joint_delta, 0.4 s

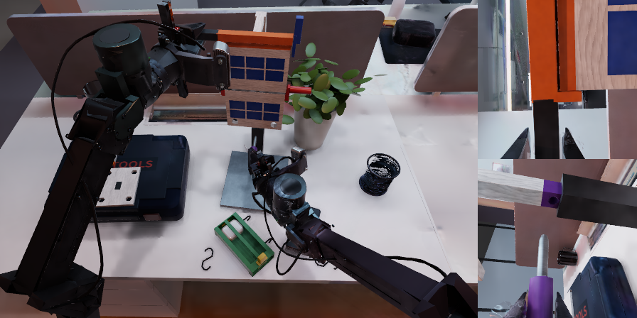R joints 37 101 66 32 14 80, 459 5 242, 91 41 -8, 0 -19 -98, 16. L joints -22 112 144 -31 3 91, 512 100 520, 90 -43 -1, -1 0 -100, 15. Camera 4 -4 815, 61 6 -79, 5 -100 -3

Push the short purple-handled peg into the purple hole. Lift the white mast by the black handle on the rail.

R477532535487475497484 L500497494508503498485
